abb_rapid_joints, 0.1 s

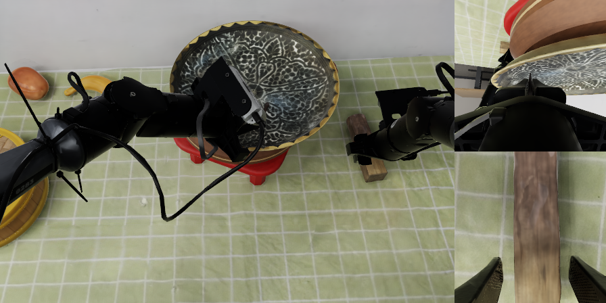R joints 0 105 -57 4 28 -4, 381 -284 36, 30 6 -95, 10 -99 -3, 54. L joints -31 101 -72 -67 31 82, 354 -51 197, 32 -76 -57, 92 40 -1, 5. Camera -11 -2 709, 52 -1 -86, -3 -100 -1
T_ROB_R: MoveAbsJ [-0.1,105.2,-57.4,3.6,27.8,-3.9], vmax, fine, tool0;
T_ROB_R: g_MoveTo 53.5;
T_ROB_L: MoveAbsJ [-30.6,100.6,-71.5,-66.5,30.9,82.4], vmax, fine, tool0;
T_ROB_L: g_MoveTo 4.8;

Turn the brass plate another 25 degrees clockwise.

T_ROB_R: MoveAbsJ [-3.9,96.1,-61.3,19.6,44.1,-3.6], vmax, fine, tool0;
T_ROB_R: g_MoveTo 53.6;
T_ROB_L: MoveAbsJ [-30.6,100.7,-71.7,-66.4,30.8,82.1], vmax, fine, tool0;
T_ROB_L: g_MoveTo 0.0;
